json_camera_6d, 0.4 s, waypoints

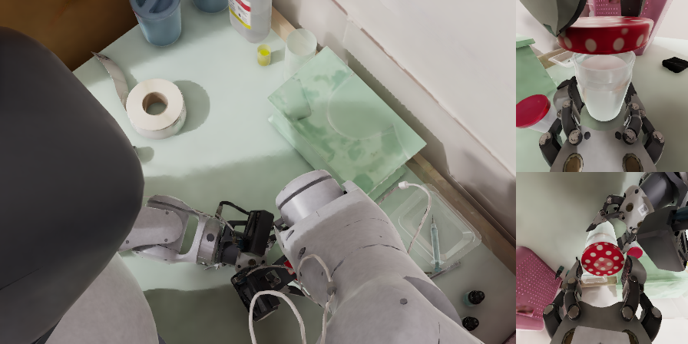R 76 129 963, 1 31 95, -51 -81 27, 74. L 79 156 1049, 97 24 -3, -24 93 -29, 76. Camera 1105, 0 -30 -95
{"right": {"position": [0.076, 0.129, 0.963], "rotation": [-0.857, 0.492, -0.152, -0.515, -0.814, 0.267], "gripper": 0.074}, "left": {"position": [0.079, 0.156, 1.049], "rotation": [0.043, -0.290, -0.956, -0.241, 0.926, -0.291], "gripper": 0.076}}

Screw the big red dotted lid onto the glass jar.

{"right": {"position": [0.073, 0.129, 0.964], "rotation": [-0.857, 0.491, -0.157, -0.516, -0.815, 0.263], "gripper": 0.035}, "left": {"position": [0.079, 0.156, 1.049], "rotation": [0.046, -0.286, -0.957, -0.241, 0.927, -0.289], "gripper": 0.035}}
